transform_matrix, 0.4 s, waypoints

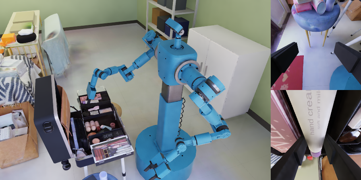R 618 -330 158, 35 1 -94, -3 100 0, 33. L 331 409 14, 74 -1 -67, -2 -100 0, 72. Base. Camera 668 1195 1284, -25 -79 -56, -95 30 0
right matrix: -0.937 -0.026 0.347 0.618 -0.024 1.000 0.010 -0.330 -0.347 0.001 -0.938 0.158; gripper: 0.033
left matrix: 0.674 -0.017 0.739 0.331 -0.013 -1.000 -0.012 0.409 0.739 -0.001 -0.674 0.014; gripper: 0.072
base: 0.000 0.000 0.000

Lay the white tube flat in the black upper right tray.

right matrix: -0.938 -0.024 0.347 0.618 -0.023 1.000 0.009 -0.331 -0.347 0.000 -0.938 0.148; gripper: 0.046
left matrix: 0.674 -0.018 0.738 0.331 -0.013 -1.000 -0.013 0.409 0.738 -0.001 -0.674 0.014
